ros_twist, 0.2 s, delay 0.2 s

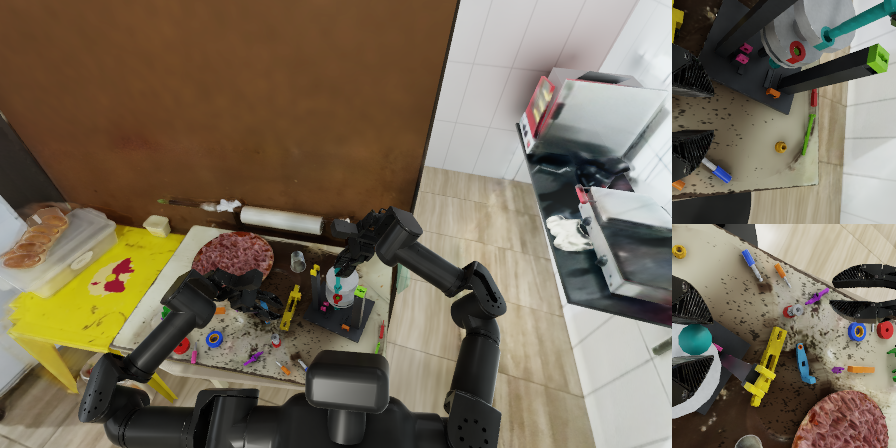R 483 24 335, -9 48 -87, 98 20 1, 26. L 371 220 254, 4 -66 -75, -100 2 -7, 28. Camera -121 26 1207, 68 1 -73, 4 -100 2

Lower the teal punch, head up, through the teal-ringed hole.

right_twist: {linear: {x: -0.001, y: -0.003, z: -0.004}, angular: {x: 0.00, y: 0.00, z: 0.00}}
right_gripper: {position: 0.000}
left_twist: {linear: {x: 0.000, y: 0.000, z: 0.000}, angular: {x: 0.00, y: 0.00, z: 0.00}}
left_gripper: {position: 0.029}
